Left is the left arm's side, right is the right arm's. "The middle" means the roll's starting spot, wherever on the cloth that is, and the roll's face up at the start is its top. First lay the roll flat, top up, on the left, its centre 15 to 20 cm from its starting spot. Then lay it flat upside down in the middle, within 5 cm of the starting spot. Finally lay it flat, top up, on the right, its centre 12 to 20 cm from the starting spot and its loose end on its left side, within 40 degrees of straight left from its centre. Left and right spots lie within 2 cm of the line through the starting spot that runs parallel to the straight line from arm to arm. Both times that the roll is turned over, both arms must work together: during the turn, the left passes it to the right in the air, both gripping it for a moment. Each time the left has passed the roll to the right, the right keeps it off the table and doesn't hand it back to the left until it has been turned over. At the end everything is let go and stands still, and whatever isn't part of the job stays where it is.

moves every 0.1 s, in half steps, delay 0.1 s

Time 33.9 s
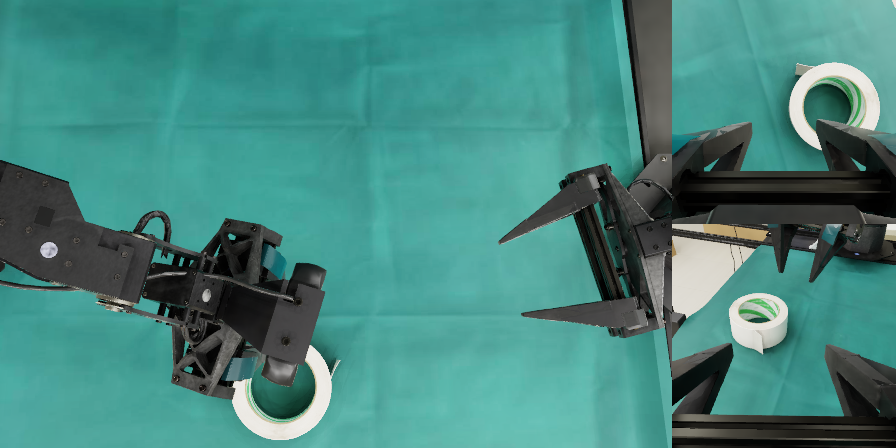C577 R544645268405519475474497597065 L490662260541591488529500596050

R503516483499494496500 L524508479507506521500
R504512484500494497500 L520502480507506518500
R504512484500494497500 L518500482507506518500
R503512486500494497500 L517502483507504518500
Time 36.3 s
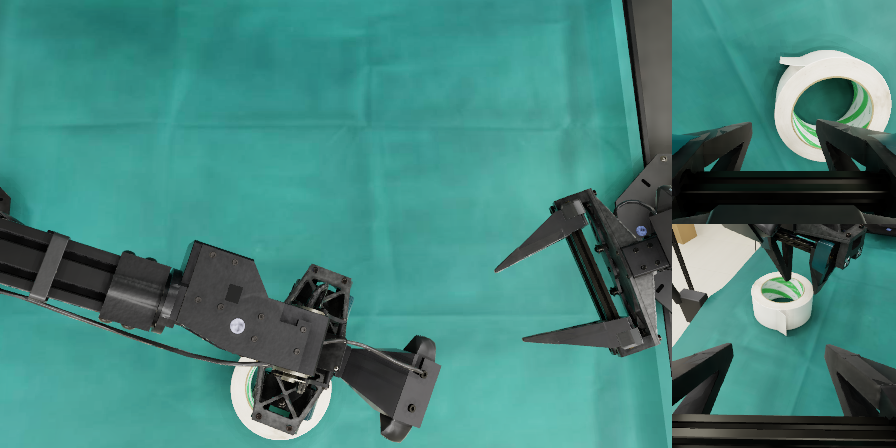C577 R545651263408526469468501595065 L496674254499600499536501593050

hold
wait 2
L499510501
L496520501
L490536501
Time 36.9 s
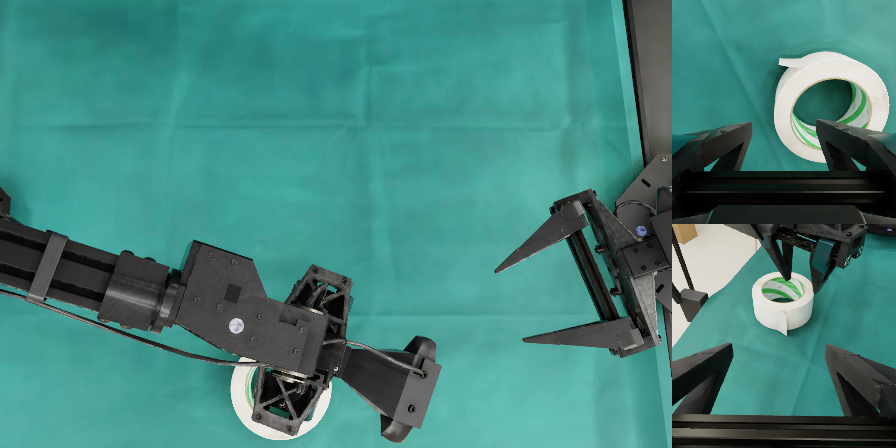C577 R545651263409526469468501595065 L496674254500600499536501593050

L487544501500502503500
L487546501
L490540501
L490540501
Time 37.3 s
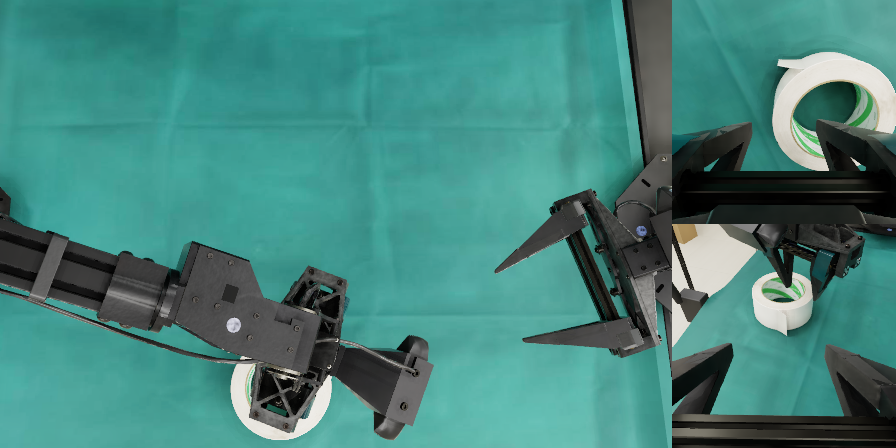C577 R545651263409526469468501595065 L495678254502600498536501593050

L490542501503502506500
L490542501503502506500
L489542500503502506500
L487540501501502507500
